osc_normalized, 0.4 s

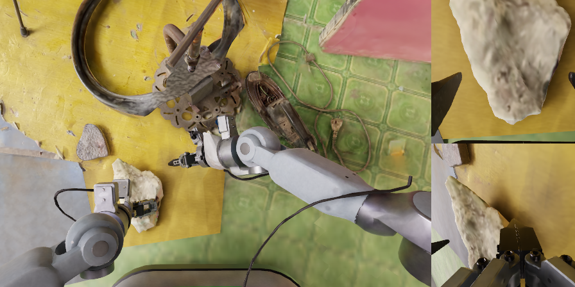R 325 105 63, -11 75 -66, 13 -64 -75, 0. L 223 202 81, 15 1 -99, 5 -100 -1, 100. Camera 298 3 909, 10 -3 -99, 0 -100 3

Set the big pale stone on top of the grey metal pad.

[-0.019, 0.089, -0.065, 0.005, 0.012, 0.003, 1.00, 0.000, 0.000, 0.000, 0.000, 0.000, 0.000, -1.00]
